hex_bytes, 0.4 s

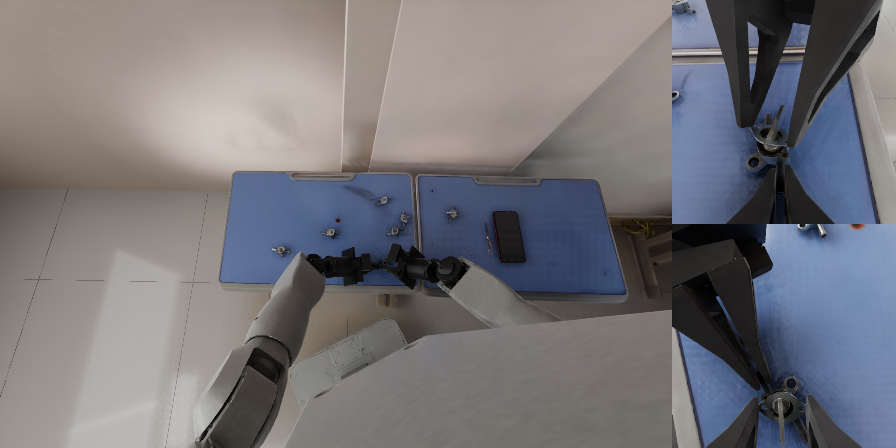R 154 950 222, -66 70 28, 40 1 92, 29. L 118 969 218, 89 45 9, 6 9 -99, 5. Base. Head -26 70. Camera 975, 0 94 34, 100 0 0

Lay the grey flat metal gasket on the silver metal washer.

7FD80580C72C6FA8C7B6D800800800800800800F7B800800800800800
